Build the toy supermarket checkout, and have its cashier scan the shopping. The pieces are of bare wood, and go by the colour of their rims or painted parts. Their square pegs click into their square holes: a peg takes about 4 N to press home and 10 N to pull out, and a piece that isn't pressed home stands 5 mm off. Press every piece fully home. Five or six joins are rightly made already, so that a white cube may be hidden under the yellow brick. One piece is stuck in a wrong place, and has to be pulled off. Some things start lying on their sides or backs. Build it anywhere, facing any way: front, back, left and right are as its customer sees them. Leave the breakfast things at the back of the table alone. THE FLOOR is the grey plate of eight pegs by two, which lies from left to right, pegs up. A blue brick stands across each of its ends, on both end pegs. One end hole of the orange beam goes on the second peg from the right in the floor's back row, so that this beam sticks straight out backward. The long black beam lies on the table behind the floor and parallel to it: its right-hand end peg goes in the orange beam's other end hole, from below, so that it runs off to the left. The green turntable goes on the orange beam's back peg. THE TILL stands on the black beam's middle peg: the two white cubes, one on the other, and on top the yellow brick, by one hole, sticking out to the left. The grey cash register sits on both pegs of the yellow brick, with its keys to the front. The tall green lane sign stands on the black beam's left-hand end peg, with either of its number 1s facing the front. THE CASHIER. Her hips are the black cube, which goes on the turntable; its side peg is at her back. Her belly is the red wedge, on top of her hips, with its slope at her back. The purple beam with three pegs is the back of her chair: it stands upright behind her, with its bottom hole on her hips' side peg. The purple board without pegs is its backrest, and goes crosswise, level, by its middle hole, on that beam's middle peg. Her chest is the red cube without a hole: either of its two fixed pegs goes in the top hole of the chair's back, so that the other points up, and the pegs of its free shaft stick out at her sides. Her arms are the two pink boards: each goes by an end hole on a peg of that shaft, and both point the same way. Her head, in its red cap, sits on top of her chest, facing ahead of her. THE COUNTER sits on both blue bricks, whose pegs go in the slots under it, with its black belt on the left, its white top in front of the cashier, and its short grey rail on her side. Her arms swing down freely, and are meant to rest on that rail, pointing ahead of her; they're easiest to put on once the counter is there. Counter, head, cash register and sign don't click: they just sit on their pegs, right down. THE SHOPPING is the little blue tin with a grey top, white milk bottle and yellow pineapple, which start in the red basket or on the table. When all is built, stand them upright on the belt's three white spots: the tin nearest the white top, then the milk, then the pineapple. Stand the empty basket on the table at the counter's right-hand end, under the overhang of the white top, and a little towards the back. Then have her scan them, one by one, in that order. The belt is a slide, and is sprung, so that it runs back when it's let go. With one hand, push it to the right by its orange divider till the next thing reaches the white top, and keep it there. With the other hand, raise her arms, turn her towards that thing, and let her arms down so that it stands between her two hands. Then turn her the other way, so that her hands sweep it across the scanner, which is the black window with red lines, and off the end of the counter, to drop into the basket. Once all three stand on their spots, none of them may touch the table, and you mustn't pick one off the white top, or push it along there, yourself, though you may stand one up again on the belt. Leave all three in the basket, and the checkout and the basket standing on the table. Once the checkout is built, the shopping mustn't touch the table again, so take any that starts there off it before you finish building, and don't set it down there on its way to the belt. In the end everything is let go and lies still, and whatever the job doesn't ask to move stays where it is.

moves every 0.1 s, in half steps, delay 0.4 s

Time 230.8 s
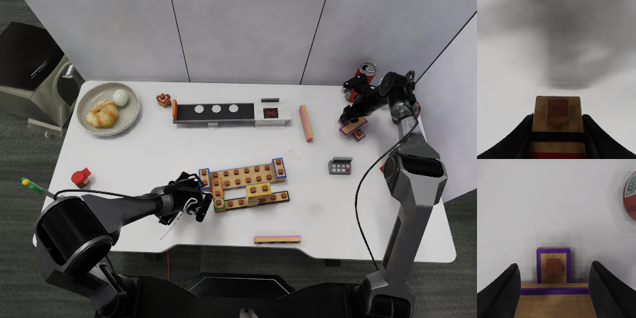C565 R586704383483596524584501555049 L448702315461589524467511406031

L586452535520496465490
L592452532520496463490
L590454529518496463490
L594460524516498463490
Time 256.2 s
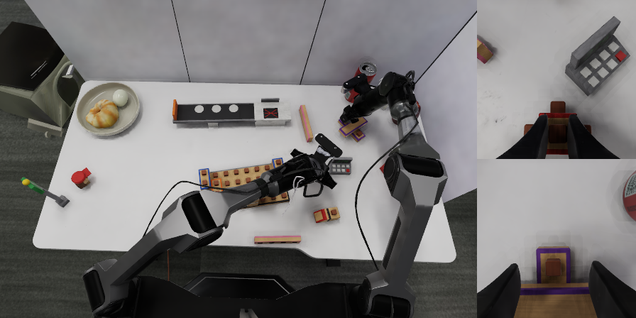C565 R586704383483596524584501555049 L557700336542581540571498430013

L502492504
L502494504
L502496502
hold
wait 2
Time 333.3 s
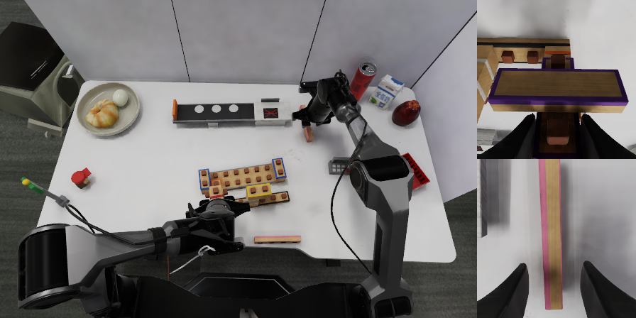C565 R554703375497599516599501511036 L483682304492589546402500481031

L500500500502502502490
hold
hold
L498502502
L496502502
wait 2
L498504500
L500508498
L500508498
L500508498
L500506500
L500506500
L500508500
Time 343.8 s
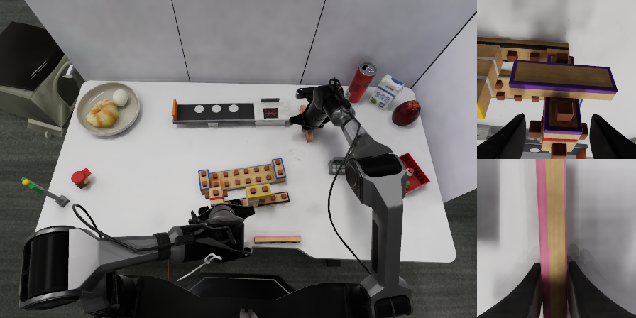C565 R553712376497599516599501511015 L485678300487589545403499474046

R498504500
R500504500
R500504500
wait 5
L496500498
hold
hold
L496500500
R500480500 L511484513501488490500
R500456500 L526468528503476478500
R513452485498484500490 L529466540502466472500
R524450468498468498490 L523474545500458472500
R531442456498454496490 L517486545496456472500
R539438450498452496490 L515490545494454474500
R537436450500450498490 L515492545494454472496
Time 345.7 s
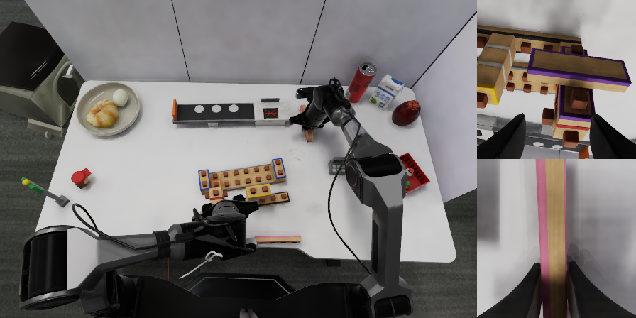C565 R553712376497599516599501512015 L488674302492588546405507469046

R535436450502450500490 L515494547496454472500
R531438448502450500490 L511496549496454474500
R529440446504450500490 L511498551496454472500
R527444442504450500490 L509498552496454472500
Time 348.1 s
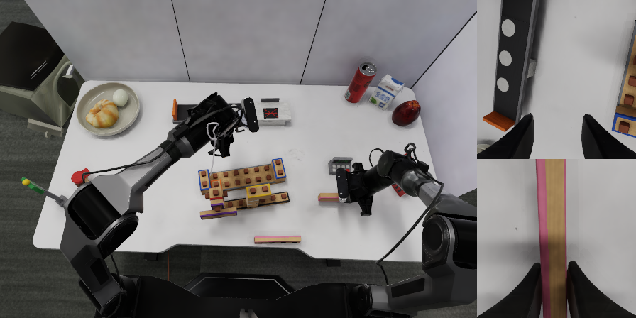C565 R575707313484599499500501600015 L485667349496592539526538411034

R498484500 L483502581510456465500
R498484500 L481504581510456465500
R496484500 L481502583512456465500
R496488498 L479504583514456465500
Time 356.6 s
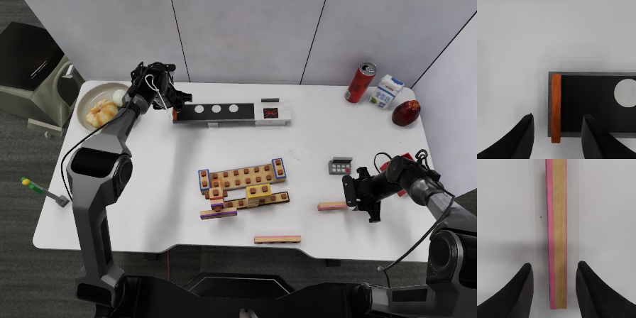C565 R577703310483599499495500600029 L447691387500593535600499504034

L499526514
L499522512
L501518514
L501518516
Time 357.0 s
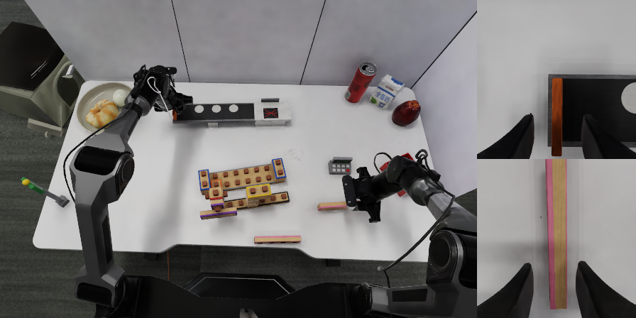C565 R577703310483599499495500600029 L447695388500594535600499504034

L501518514
L501512514
L501506514
L501504512
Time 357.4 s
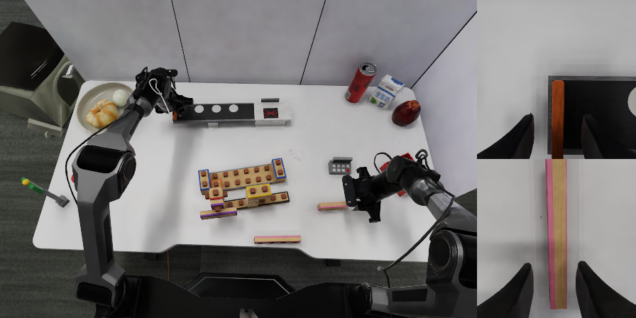C565 R577703310483599499495500600029 L447698388499594534600499504034

L501502512
L501502512504502500466
L501502512504502500466
L500502508502502500482
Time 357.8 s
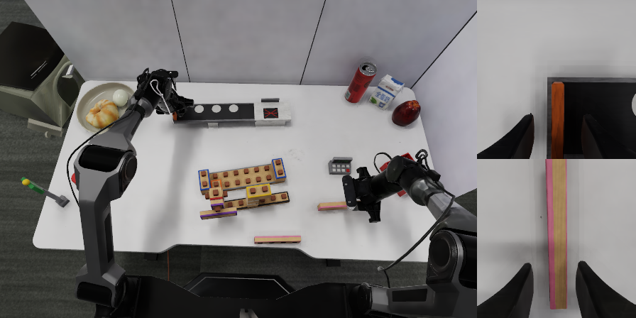C565 R577703310483599499495500600029 L447700388499594534600499504034

L500502506502500500493
L500502504502500500493
L500502504502500500493
hold
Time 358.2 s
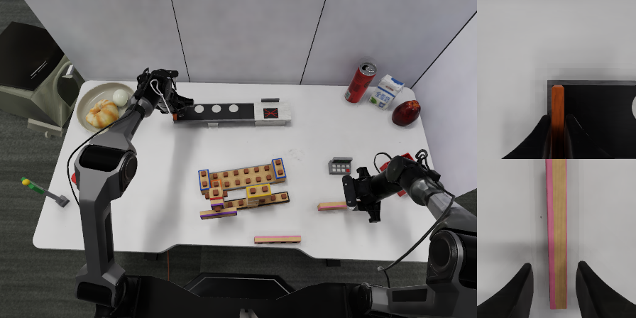C565 R577703310483599499495500600029 L447700389500594535600499503008

hold
hold
hold
hold
L494502496
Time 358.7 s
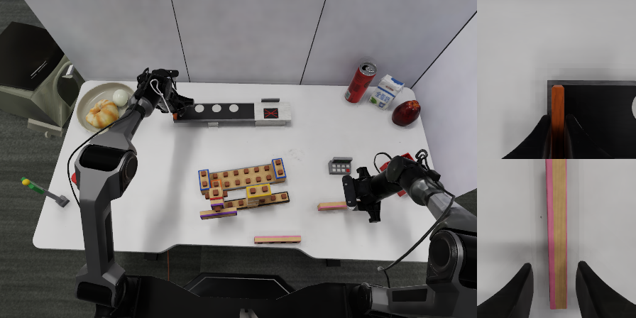C565 R577703310483599499495500600029 L447700390500594535600499502008

L487500491
L477502483
L464502476
L442502463
L425504450494500502493
L418502443494502504493
L420504441492502504493
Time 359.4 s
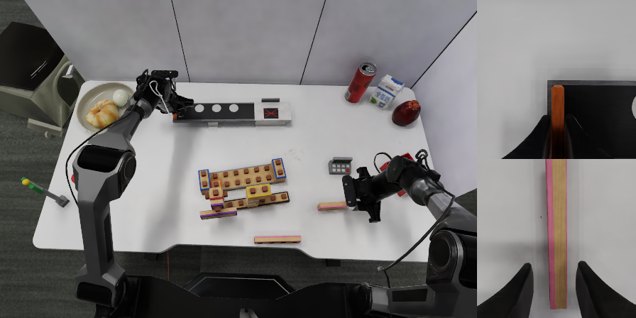C565 R577703310483599499495500600029 L446700389501593538600498502008

L424504438492504502493
L428504438492504502493
L428504436494504500493
L428502436494504500493
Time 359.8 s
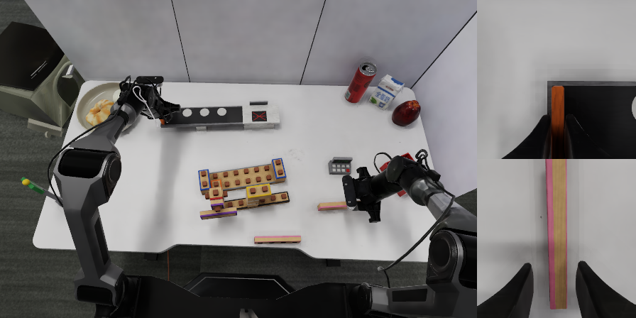C565 R577703310483599499495500600029 L435700384500592539600498504008

L428504436492504500493
L430504436492504500493
L432502436492502500493
L434502438494502500493
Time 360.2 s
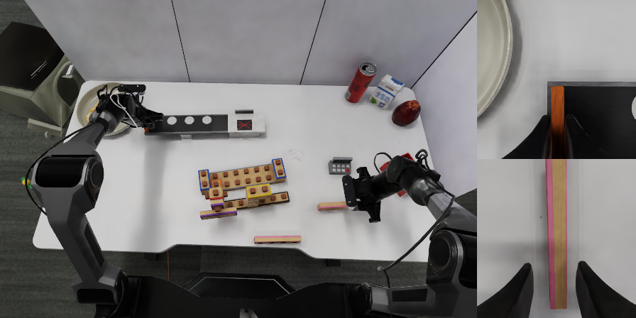C565 R577703310483599499495500600029 L423700377500592539600499503008

L455502451494504500493
L463502456494504500493
L467502458494506500493
L467502458494506500493
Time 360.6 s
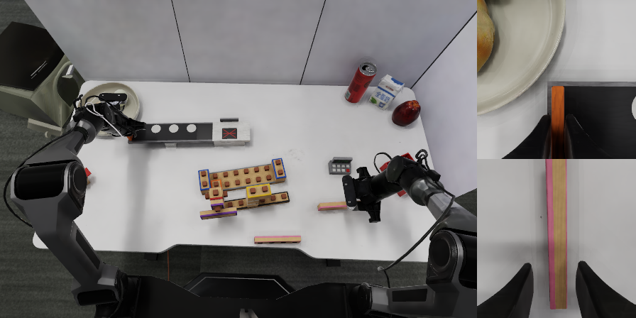C565 R577703310483599499495500600029 L411700370500592539600499503008

L472502462494506500493
L478502465494506500493
L482502469494506500493
L486502469494506500493
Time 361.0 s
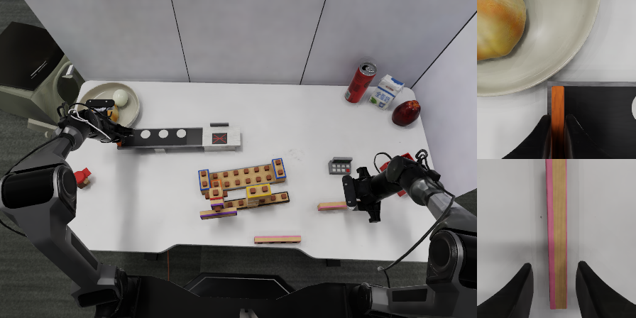C565 R577703310483599499495500600029 L404700365499592539600499504008

L486502471494506498493
L490502475494506500493
L492502474494506500493
L492502472494504498493
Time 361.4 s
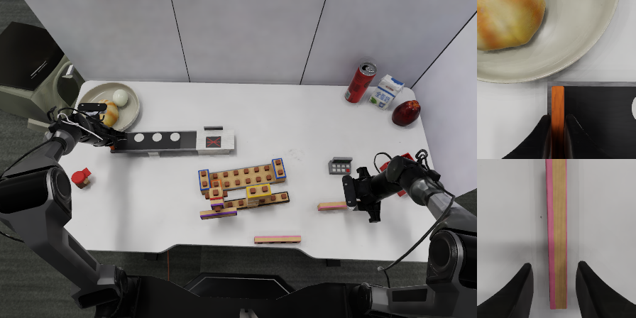C565 R577703310483599499495500600029 L400700362499592539600499504008

L490502473494504498493
L495502476494506500493
L501502480494506500493
L503502480494506498493
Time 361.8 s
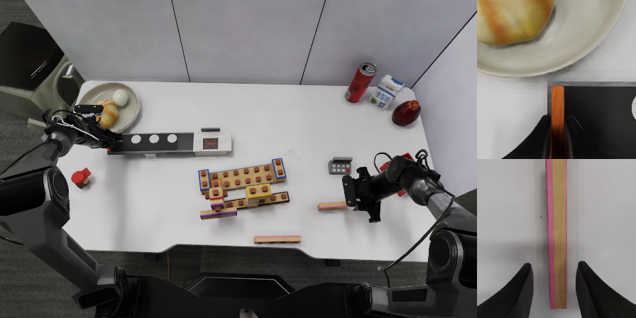C565 R577703310483599499495500600029 L398700361499592539600499504008

L503502480494506498493
L503502480494506500493
L505502484494504500493
L507502488494504498493
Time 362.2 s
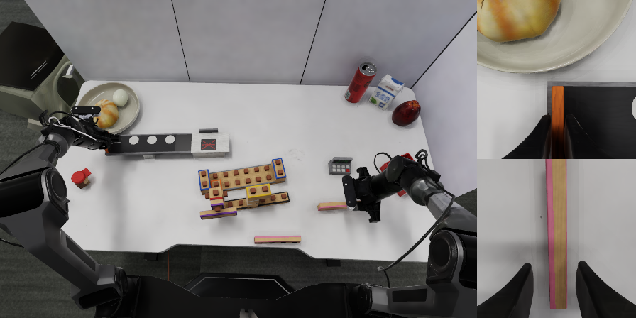C565 R577703310483599499495500600029 L397700360499592539600499504008

L507500492496504498493
L506500494
L506500496
L506500498
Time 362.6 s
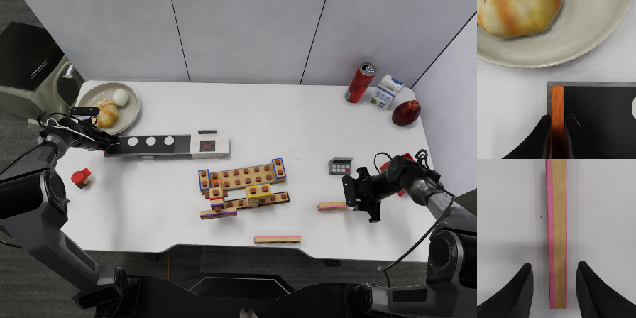C565 R577703310483599499495500600029 L396700359499592539600499504008

L504500500
hold
hold
hold
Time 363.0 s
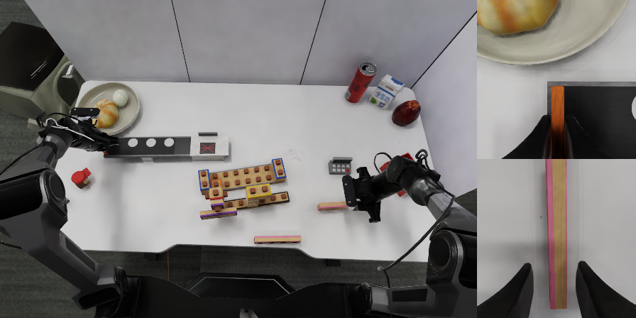C565 R577703310483599499495500600029 L396700358500593538600499502008

hold
L500500500500500500515
L500500500500500500515
L500500502500498500511
L496498508
L495496510504496502500
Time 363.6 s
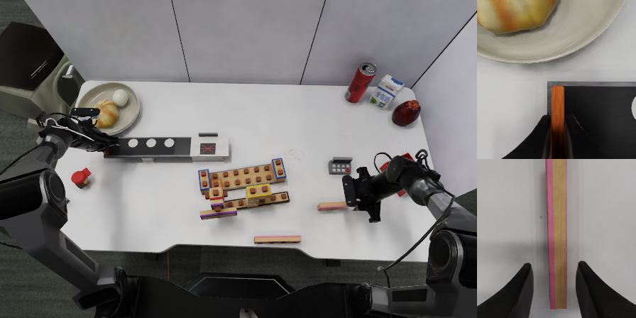C565 R577703310483599499495500600029 L396700358500593537600499502010

L497496510
L496496508
L498486502
L498474496
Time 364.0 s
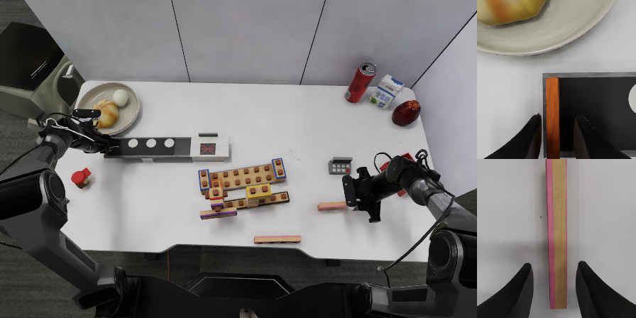C565 R577703310483599499495500600029 L397701356502594534600498500022

L499452484
L500434474
L523442485494488492508
L544458497487474483508
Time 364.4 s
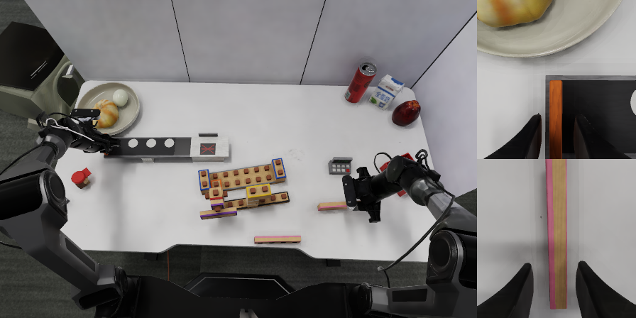C565 R577703310483599499495500600029 L397700357501593536600499502022

L555474507485464479512
L560484506483460479509
L556498505481458481512
L554506503479458485508
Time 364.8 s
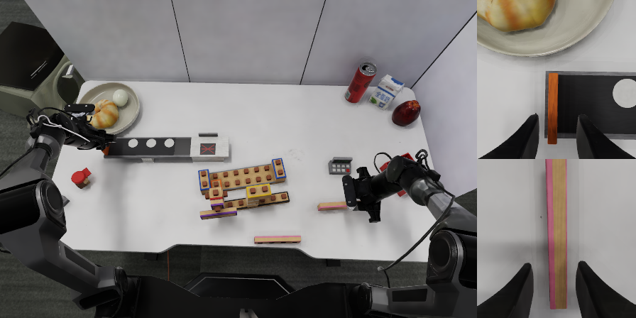C565 R577703310483599499495500600029 L398691356501593536600497505028

L552512499479456487511
L550514499479456489508
L548516497479454491512
L546516497482454493509
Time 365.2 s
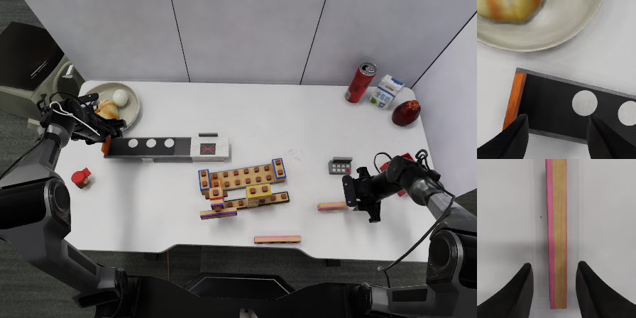C565 R577703310483599499495500600029 L407687358503595530595488528044

L546516495482454495512
L546518495482454497509
L546518493484454499512
L544520491484454501508
